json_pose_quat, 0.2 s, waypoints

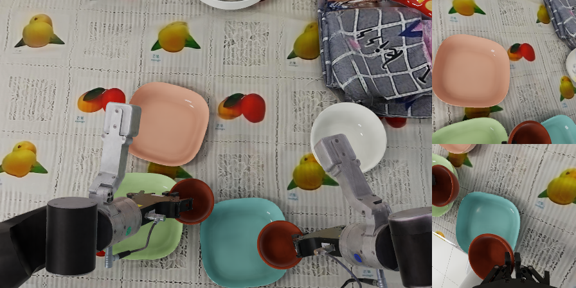R 282 -145 92, 14 40 -91, 32 -88 -34, 6. L 342 61 79, 36 -38 -85, -17 -93 33, 6. Camera 172 -17 981, 28 1 -96, 3 -100 0
{"right": {"position": [0.282, -0.145, 0.092], "rotation": [0.191, -0.965, -0.146, -0.103], "gripper": 0.006}, "left": {"position": [0.342, 0.061, 0.079], "rotation": [0.185, 0.961, -0.053, 0.198], "gripper": 0.006}}

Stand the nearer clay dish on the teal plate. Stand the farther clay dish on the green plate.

{"right": {"position": [0.286, -0.121, 0.079], "rotation": [0.193, -0.962, -0.163, -0.099], "gripper": 0.000}, "left": {"position": [0.333, 0.095, 0.077], "rotation": [0.180, 0.962, -0.032, 0.202], "gripper": 0.000}}
